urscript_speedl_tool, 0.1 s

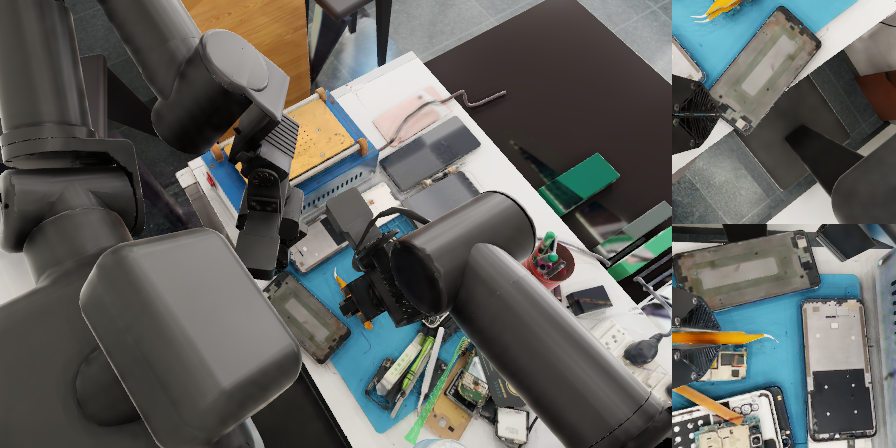R 32 743 181, -18 98 11, 85 10 52, 11. L -98 713 233, -9 97 -24, -99 -7 10, 0. Camera 791, 0 92 39, 100 0 0

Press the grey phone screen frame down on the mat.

speedl(in_tool([0.022, 0.003, 0.023, 0.01, 0.04, -0.01]), a=5) # right
rq_move(255) # right
speedl(in_tool([-0.004, 0.009, -0.013, 0.00, 0.00, 0.00]), a=5) # left
rq_move(255) # left
